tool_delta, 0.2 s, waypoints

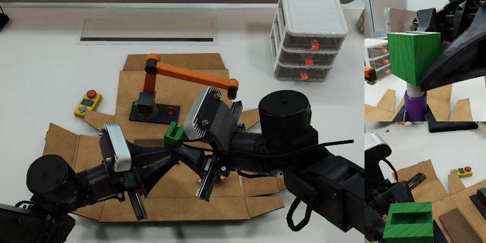R -11 490 305, -87 33 36, 38 -1 92, 30. L -22 530 303, 92 -10 37, 37 -1 -93, 17. Camera 698, 0 82 58, 100 0 0

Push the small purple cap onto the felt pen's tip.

R496499500501498502484 L503500500500501502523
